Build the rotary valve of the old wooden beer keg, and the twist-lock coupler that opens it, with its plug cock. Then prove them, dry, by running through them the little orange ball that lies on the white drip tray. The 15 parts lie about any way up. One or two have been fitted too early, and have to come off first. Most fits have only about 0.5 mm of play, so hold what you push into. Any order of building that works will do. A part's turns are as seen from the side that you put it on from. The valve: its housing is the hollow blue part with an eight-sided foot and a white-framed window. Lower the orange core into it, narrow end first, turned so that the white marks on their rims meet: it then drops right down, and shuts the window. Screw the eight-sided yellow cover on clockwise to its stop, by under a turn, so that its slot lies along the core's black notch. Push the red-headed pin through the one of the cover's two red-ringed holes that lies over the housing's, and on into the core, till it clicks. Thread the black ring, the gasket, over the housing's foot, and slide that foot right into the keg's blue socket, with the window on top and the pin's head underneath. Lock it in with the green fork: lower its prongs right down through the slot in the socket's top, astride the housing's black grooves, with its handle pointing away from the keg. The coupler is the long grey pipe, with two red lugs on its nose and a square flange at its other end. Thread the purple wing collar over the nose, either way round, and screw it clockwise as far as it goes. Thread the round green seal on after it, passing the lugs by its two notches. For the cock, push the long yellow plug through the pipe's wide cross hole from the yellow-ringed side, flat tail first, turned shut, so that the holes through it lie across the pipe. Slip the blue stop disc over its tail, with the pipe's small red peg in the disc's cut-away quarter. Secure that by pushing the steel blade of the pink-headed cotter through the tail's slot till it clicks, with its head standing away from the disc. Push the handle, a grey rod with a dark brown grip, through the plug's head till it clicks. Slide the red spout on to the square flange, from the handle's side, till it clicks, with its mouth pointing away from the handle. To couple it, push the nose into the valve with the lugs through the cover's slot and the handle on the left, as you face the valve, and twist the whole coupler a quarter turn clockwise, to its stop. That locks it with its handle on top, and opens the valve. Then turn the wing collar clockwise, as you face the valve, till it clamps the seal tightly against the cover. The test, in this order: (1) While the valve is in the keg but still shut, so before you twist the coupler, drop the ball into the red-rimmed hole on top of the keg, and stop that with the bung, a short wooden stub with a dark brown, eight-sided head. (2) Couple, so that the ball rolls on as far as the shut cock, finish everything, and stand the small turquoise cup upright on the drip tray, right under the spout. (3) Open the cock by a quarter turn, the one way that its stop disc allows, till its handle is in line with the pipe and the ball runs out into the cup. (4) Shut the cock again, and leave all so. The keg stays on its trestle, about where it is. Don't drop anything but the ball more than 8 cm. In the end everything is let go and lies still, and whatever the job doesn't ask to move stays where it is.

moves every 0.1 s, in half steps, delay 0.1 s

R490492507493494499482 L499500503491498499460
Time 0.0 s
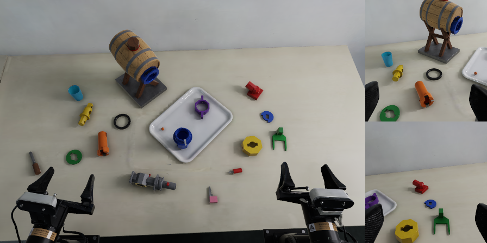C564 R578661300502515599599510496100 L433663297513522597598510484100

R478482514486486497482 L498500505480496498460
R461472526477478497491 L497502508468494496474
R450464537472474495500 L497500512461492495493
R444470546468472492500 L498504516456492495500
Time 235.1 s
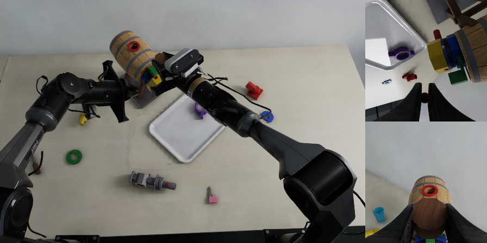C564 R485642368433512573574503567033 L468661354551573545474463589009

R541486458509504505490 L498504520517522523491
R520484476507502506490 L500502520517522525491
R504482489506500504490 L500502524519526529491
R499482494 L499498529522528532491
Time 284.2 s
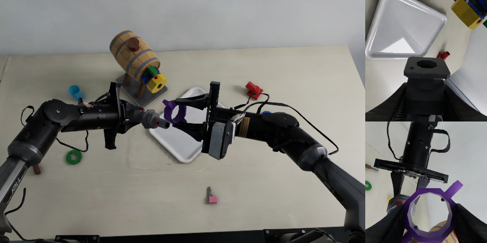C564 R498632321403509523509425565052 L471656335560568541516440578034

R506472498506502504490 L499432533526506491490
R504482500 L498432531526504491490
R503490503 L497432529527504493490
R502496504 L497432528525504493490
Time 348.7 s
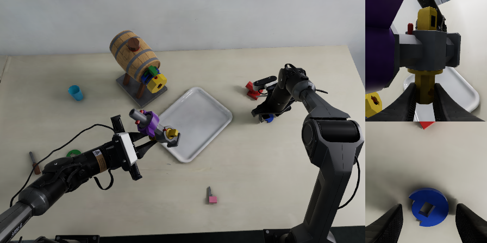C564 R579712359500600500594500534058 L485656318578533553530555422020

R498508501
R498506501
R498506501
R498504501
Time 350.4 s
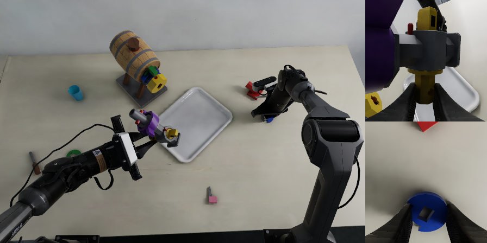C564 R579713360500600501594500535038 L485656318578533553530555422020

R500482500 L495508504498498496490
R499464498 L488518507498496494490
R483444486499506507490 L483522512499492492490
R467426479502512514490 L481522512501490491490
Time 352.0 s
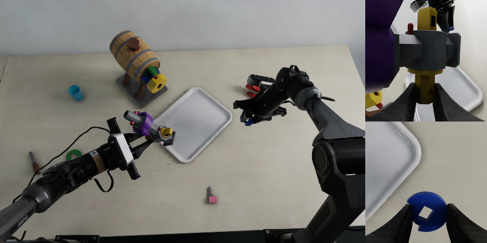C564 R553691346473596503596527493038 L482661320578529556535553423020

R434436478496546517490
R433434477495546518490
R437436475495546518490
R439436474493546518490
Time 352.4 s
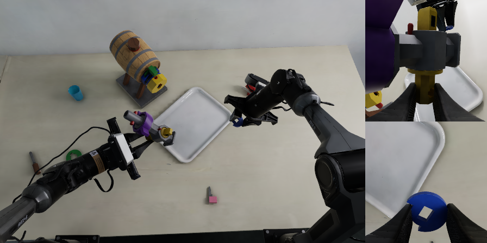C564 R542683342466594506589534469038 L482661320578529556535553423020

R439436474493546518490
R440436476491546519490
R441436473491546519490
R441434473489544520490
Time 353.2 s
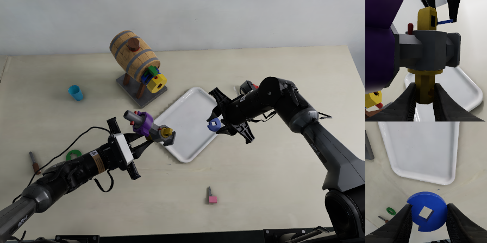C564 R522666331452587510556539427038 L482661320578529556535553423020

R443428464485538526490
R461444475491528519490
R462442477491526519490
R458438473490526522490
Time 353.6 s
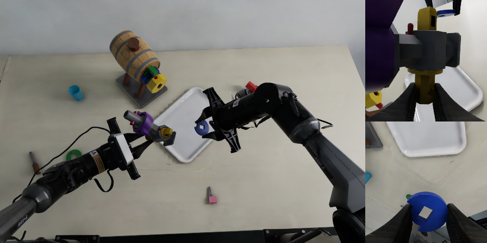C564 R514659325445583510540537416038 L482661320578529556535553423020

R468448481492522517490
R464440476493520520490
R464436476494518522490
R468440481495514519490
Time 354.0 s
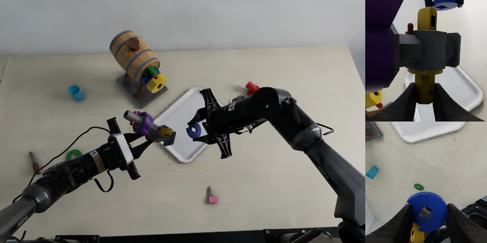C564 R508652320439579511526533409038 L482661320578529556535553423020

R467446484497510519490
R465452489501508517490
R466452493503506518490
R475458498505506515490
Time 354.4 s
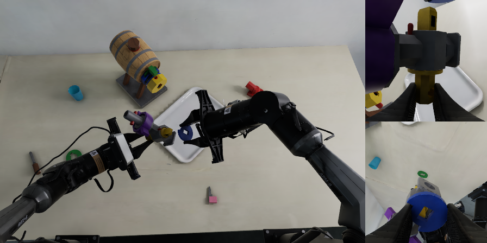C564 R503648317434574510520530407038 L482661320578529556535553423020

R479470502505504511490
R483480507505504507490
R484486509507504506490
R485492511506504504490
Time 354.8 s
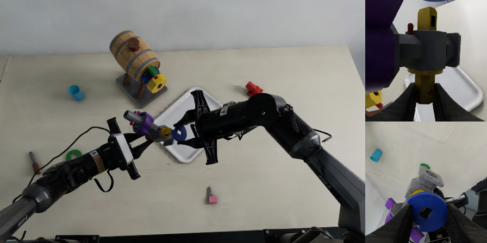C564 R499646316431571510518531407038 L482661320578529556535553423020

R485496511503504503490
R484502509
R488500507
R492496508
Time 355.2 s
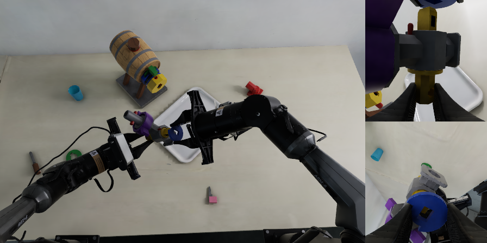C564 R497647316430571511518532407038 L482661320578529556535553423020

R496492506
R496490506
R498490505
R499490507
R498492505
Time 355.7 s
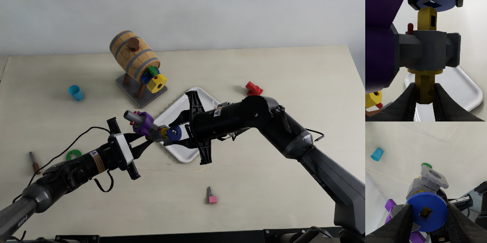C564 R496647316430571511518532407038 L482661320578529556535553423020

R500492504
R499492503
R499494503
R499494503
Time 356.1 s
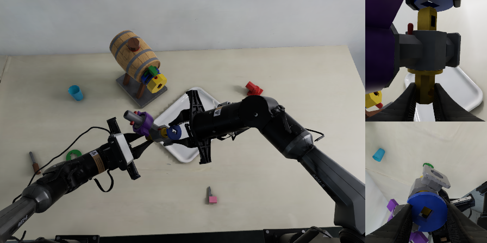C564 R496647317430571512516532407038 L482661320578529556535553423020

R500496500
hold
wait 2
R500498500534470494490
R500498500567438489490
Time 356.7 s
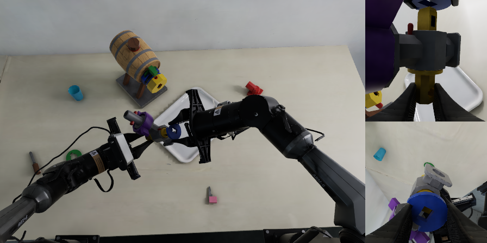C564 R496646317430570513518534408038 L482661320578529556535553423020

R500500500591414483490
R502500499601406481490
R501500497601404481490
R501500497602402480490
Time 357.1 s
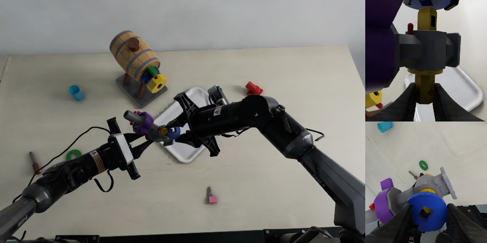C564 R496646317429569514554566449038 L482661320578529556535553423020

R503500497602402480490
R502502495602402478490
R504502498568432481490
R506502504538464486490
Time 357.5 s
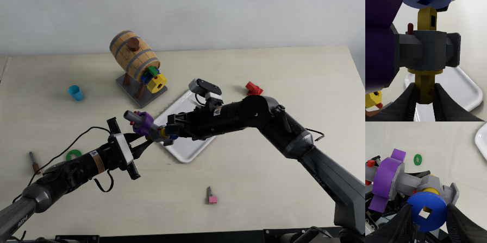C564 R496646317428568515569571514038 L482661320578529556535553423020

R505502502513486490490
R504508500504492494490
R503510497500494496490
R503512497500494496490
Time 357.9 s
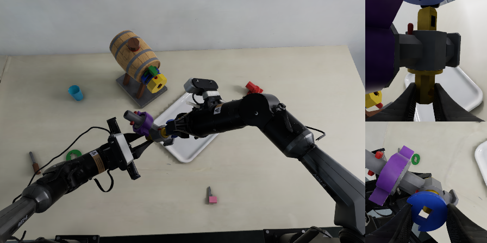C564 R496645317429568516569564535038 L482661320578529556535553423020

R503510497500496496490
R503510497498496496490
R503508497
R504506498
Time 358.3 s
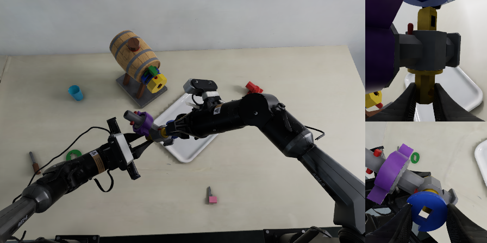C564 R496646317429569515569563536038 L482661320578529556535553423020

R503504501
hold
hold
R502504504
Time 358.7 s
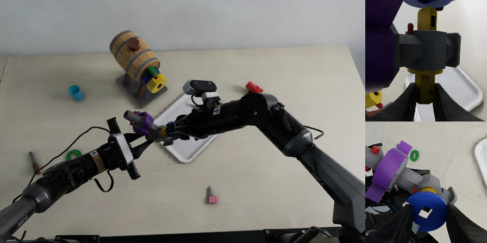C564 R496646317429570514569563536038 L482661320578529556535553423020

R502508504
R499510503
R494510502
R493512503
R488512503
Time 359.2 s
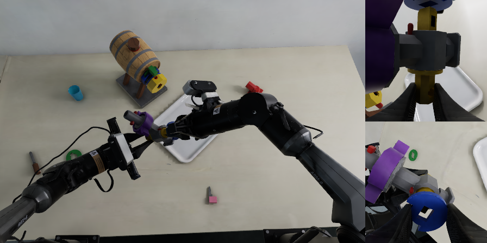C564 R496647317430570514569562537038 L482661320578529556535553423020

R486510502
R486510502
R487508501
R491508499
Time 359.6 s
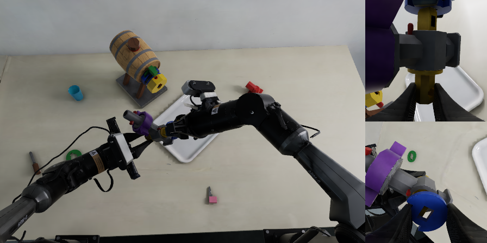C564 R496648318430570514570562536038 L481661320577530556536553423020

R491506499
R492506497
R492506497
R493506499
R492504497
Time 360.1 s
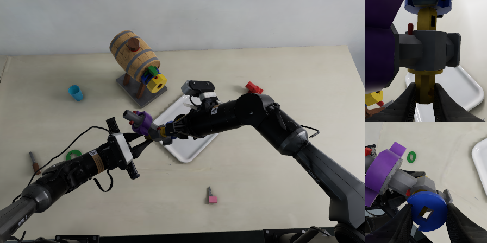C564 R496649318430570515570562536038 L481661321577530557536553423020

R492504497 L503498497
R494504496 L503498497
R496502495 L503496497
R496502495 L504496498
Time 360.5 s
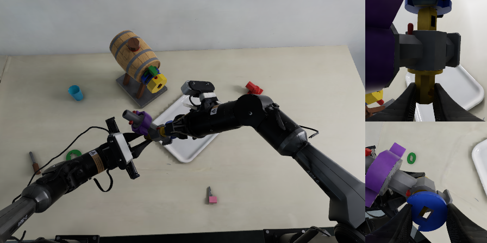C564 R495649318430570515570562536038 L481661321576530557536553423020

R497502497 L504496498
R497502497 L504496498
L504496498
R508498503
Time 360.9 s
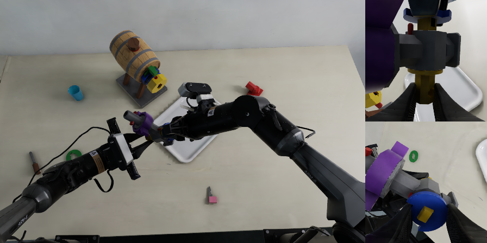C564 R493650317429569513569563536038 L482660320578529555535553423020

R509494505 L492504506500496504490
R509494505 L492504506500496504490
R509496505502502499516 L492504506
R508496503502502499516 L493504505
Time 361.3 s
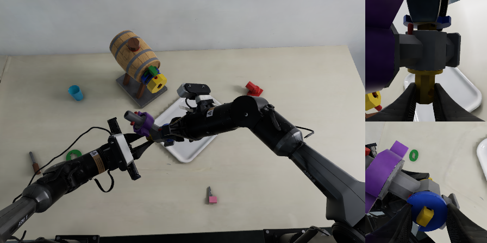C564 R493650317429570513569563536040 L482660320578529555535553423020

R505496502502500499511 L496502502
R504494500
R502494499
R499494498
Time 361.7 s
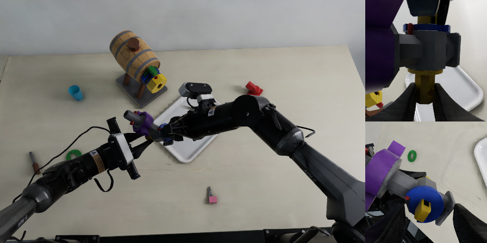C564 R494650318430570514569563536053 L482661320577530556535553423020

R500496500
R507488495
R513480490
R532462488498500501500
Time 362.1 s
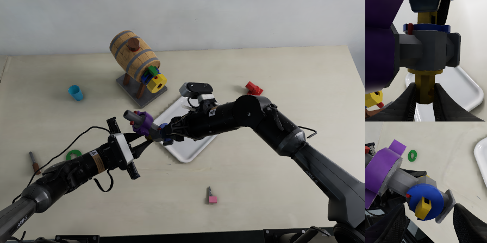C564 R495649317430570514569562536053 L482661320577530556535554423020

R546448486
R536460493
R518478497
R504494498
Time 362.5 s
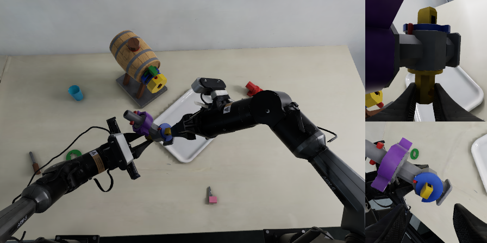C564 R501642315429570513569563536053 L482661320577530556535554423020

hold
hold
hold
R505518487493504494492
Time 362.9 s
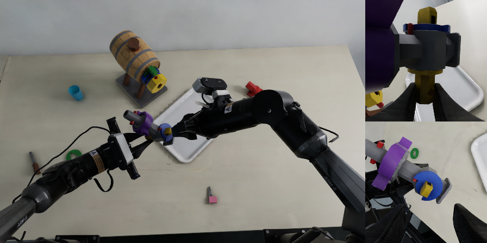C564 R501642315430570513569563536053 L482661320577530556535554423020

R511538471487510486492
R517560458482512479500
R519574453481512476500
R517570460484512479500
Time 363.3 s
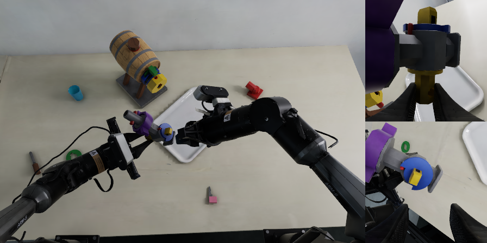C564 R503648310436576511575559528045 L482661320577530556535554423020

R517568464485512480500
R517566469487512480500
R519568468487510480500
R521568467488510477500
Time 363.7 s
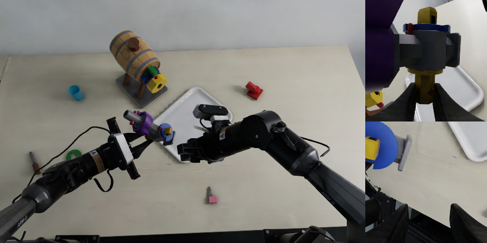C564 R507659304447584507584552518045 L482661320577530556535554423020

R520570465488510477500 L506498493492498492490
R522570466490510476500 L511494484487498486490
R525572467490510476500 L519488474477498477490
R528574468489508474500 L522486466472500471490
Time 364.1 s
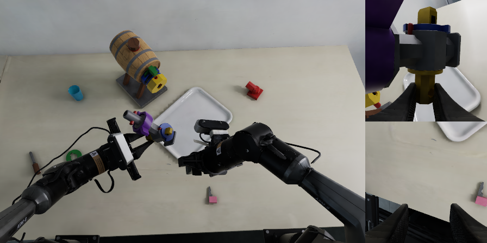C564 R510669298458591503591541510045 L482660319578529556538549422020

R530576468491508474500 L525482463468500466490
R531578467490508472500 L526480460468500466490
R533582466491508469500 L524480464470500467490
R538584466490508467500 L521482467474502470490
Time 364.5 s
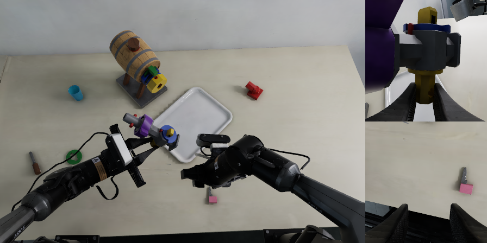C564 R515679292472596499596528504045 L486658314581525552546528416020

R535576470491506469500 L518484471478502475490
R537576471491506469500 L516484471479502476490
R539580470492504466500 L518484471476502475490
R538574473493504468500 L514486472479502476490
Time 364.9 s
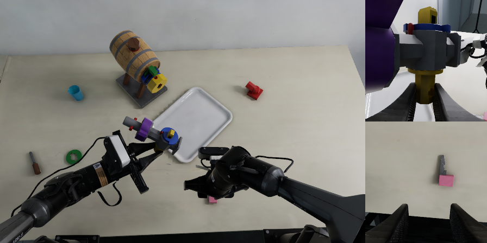C564 R521691287489599495599511500045 L488655310584521550548510413020

R525550483496502480500 L515484469476504475490
R513528490498500490500 L515482465473504472490
R507516495 L518478462468504470490
R505514496 L517478460467506469490
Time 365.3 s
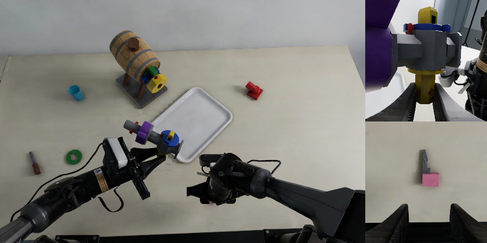C564 R524697285498600493600501499045 L490653305587517546548491413020

R505514496 L511484471477504477490
R505514496 L510486474479504481490
R505510496 L509486475481504482490
R503506497 L509486475481504482490
